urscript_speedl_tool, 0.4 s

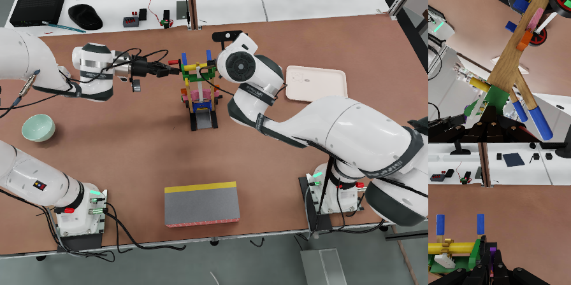R 25 697 651, -8 70 70, 99 -1 13, 7. L -159 765 666, 93 35 12, -28 47 84, 0. Camera 1050, -1 91 42, 100 1 0

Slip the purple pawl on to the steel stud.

speedl(in_tool([-0.001, 0.000, 0.000, 0.00, -0.01, 0.00]), a=5) # right
rq_move(255) # right
speedl(in_tool([0.000, 0.000, 0.000, 0.00, 0.00, 0.00]), a=5) # left
rq_move(255) # left
